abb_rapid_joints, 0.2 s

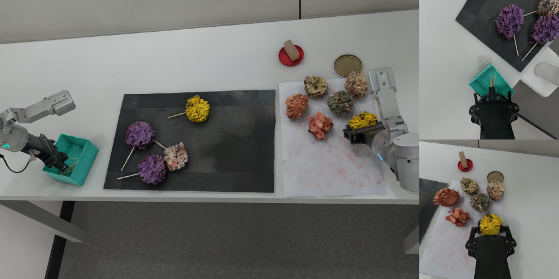R joints 51 60 -68 -76 76 30 -1, 591 -341 29, 65 18 -74, 27 -96 0, 49. L joints -86 54 100 -72 -37 47 -54, 496 352 57, 13 -16 -98, -76 -65 0, 1. Camera 155 -205 853, 43 22 -88, 10 -98 -19
T_ROB_R: MoveAbsJ [50.5,59.8,-68.1,-76.0,76.5,30.5,-1.0], vmax, fine, tool0;
T_ROB_R: g_MoveTo 48.6;
T_ROB_L: MoveAbsJ [-85.5,53.9,100.0,-71.6,-37.3,47.1,-54.0], vmax, fine, tool0;
T_ROB_L: g_MoveTo 1.1;

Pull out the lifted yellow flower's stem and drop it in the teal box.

T_ROB_R: MoveAbsJ [50.4,59.7,-68.2,-75.8,76.3,30.5,-0.7], vmax, fine, tool0;
T_ROB_R: g_MoveTo 5.7;
T_ROB_L: MoveAbsJ [-85.4,53.9,99.9,-71.6,-37.3,46.6,-53.9], vmax, fine, tool0;
T_ROB_L: g_MoveTo 0.0;
